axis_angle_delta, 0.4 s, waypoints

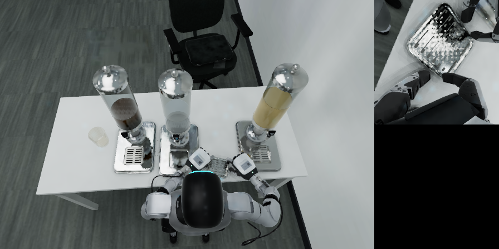R 246 -181 21, 27 41 -87, 78 44 45, 19, tips 11 114 167, 7 154 174, -1 112 104, -22 117 102, -41 127 102. L 269 -75 17, 12 -48 -87, 60 -65 45, 19, tips 13 115 161, 20 156 174, 17 112 102, 38 117 97, 57 126 94. Camera -125 38 1145, 48 0 -87, -1 -100 0

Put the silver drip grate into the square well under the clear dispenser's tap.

right position: 0.0 0.9 -0.3; rotation: -0.92 0.40 -0.02 0.4; gripper: 1.6; thumb: 0.0 0.0 0.0; index: 0.0 0.0 0.0
left position: -0.1 -1.2 -0.3; rotation: 0.82 -0.30 -0.48 1.1; gripper: 1.6; thumb: 0.0 0.0 0.0; index: 0.0 0.0 0.0
